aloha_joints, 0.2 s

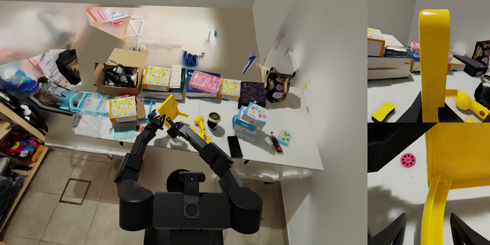R joints -47 -2 54 -54 -34 7 47, 570 112 82, 44 48 -76, 76 -65 2, 52. L joints 34 -21 -27 56 45 -27 5, 634 161 165, 83 -55 8, -54 -79 27, 11. Camera -109 44 1239, 54 -2 -84, 1 -100 3
[0.594, -0.358, -0.473, 0.972, 0.789, -0.463, 0.095, 0.11, -0.817, -0.032, 0.935, -0.946, -0.586, 0.125, 0.821, 0.52]

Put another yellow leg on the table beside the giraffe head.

[0.594, -0.358, -0.472, 0.971, 0.788, -0.464, 0.095, 0.00, -0.827, -0.036, 0.941, -0.921, -0.581, 0.132, 0.820, 0.09]
